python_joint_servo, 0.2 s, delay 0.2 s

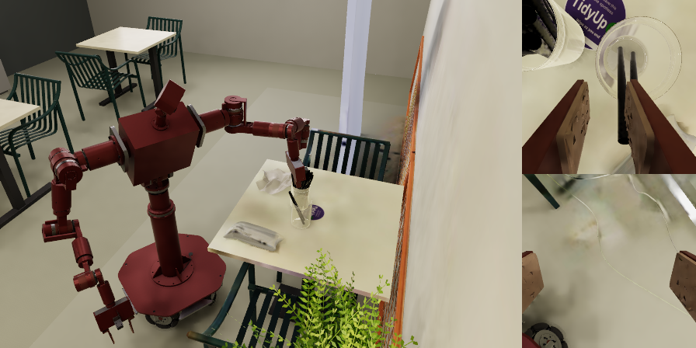R joints 119 -75 -86 -76 19 53 -8, 473 -413 -216, 42 0 -91, -1 -100 -1, 74. L joints -24 43 -19 -108 -85 114 -125, 525 473 217, 3 16 -99, 93 -38 -3, 19. Base. Head 44 49. Camera 1604 -522 1266, -67 49 -56, 59 81 0
right.servo_j([2.073, -1.312, -1.507, -1.320, 0.332, 0.922, -0.141])
right.gripper.move(0.074)
left.servo_j([-0.426, 0.744, -0.339, -1.877, -1.490, 1.981, -2.188])
left.gripper.move(0.019)
base.move(0.000, 0.000, 0.000)
head.move(0.772, 0.849)

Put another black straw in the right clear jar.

left.servo_j([-0.364, 0.732, -0.307, -1.610, -1.676, 2.057, -2.137])
left.gripper.move(0.018)
head.move(0.771, 0.849)
